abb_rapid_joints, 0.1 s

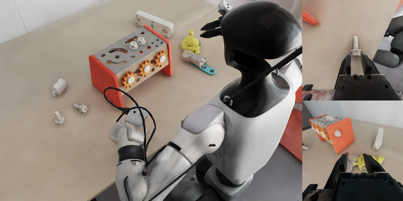R joints -55 -76 62 32 80 -3 52, 375 -208 129, 56 72 -40, 76 -64 -8, 38. L joints 16 74 11 -40 -28 47 -48, 177 197 24, 25 -43 -87, -86 -50 0, 23. Camera -220 415 780, 52 -35 -78, -55 -83 0
T_ROB_R: MoveAbsJ [-55.3,-75.7,61.8,31.6,80.3,-3.2,52.2], vmax, fine, tool0;
T_ROB_R: g_MoveTo 37.7;
T_ROB_L: MoveAbsJ [16.3,73.6,11.0,-39.9,-28.2,47.3,-48.0], vmax, fine, tool0;
T_ROB_L: g_MoveTo 22.5;

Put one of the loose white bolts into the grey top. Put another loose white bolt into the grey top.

T_ROB_R: g_MoveTo 38.5;
T_ROB_L: MoveAbsJ [16.7,76.5,23.1,-46.0,-31.9,48.3,-52.0], vmax, fine, tool0;
T_ROB_L: g_MoveTo 5.8;
